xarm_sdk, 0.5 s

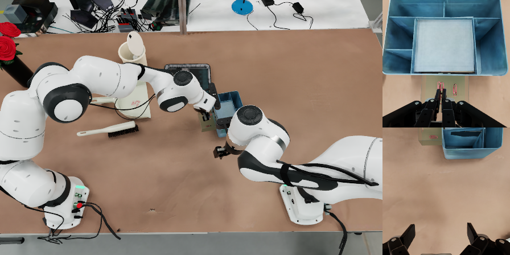R 113 -196 186, 0 -1 -100, 19 -98 1, 88. L 356 -115 80, 5 -30 -95, -98 -18 0, 7. Camera -192 -29 1141, 41 -1 -91, -2 -100 0
right.set_servo_cartesian([113.0, -196.1, 185.9, 179.6, 0.1, 10.8])
right.set_gripper_position(843)
left.set_servo_cartesian([356.0, -115.4, 79.6, 179.8, -17.9, -79.4])
left.set_gripper_position(65)

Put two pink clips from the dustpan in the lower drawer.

right.set_servo_cartesian([113.1, -196.0, 186.0, 179.6, 0.2, 10.7])
right.set_gripper_position(850)
left.set_servo_cartesian([355.0, -112.9, 60.9, 179.8, -17.8, -79.4])
left.set_gripper_position(2)
